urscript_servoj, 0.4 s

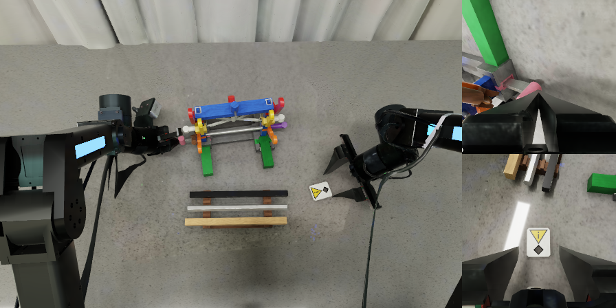R joints -9 131 73 -42 -28 69, 341 -216 47, -9 51 -86, 98 17 0, 53. L joints -1 145 88 -12 35 -6, 487 142 26, 27 -57 -78, 12 82 -56, 0. Camera 148 36 761, 37 -4 -93, -9 -100 0
servoj([-0.1570, 2.2822, 1.2659, -0.7307, -0.4961, 1.1958]) # right
rq_move(96) # right
servoj([-0.0211, 2.5383, 1.5283, -0.2088, 0.6108, -0.0988]) # left
rq_move(255) # left

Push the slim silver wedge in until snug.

rq_move(95) # right
servoj([-0.0361, 2.5376, 1.5305, -0.2019, 0.6080, -0.1176]) # left
